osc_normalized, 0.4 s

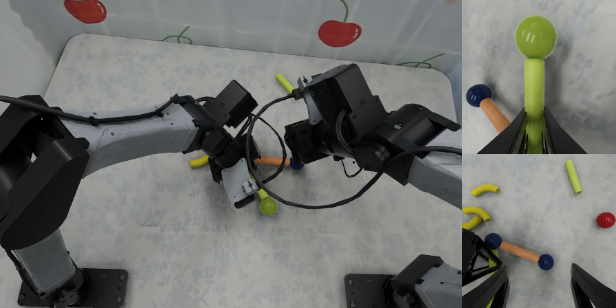R 272 -123 148, 47 24 -85, 38 -93 -6, 62. L 226 -34 41, -14 -52 -84, -38 81 -44, 16. Camera -11 2 696, 40 2 -92, 2 -100 -1

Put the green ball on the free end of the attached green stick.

[0.620, -0.046, -0.136, -0.111, 0.080, 0.126, -0.27, 0.004, 0.099, 0.002, 0.181, 0.098, -0.008, 1.00]
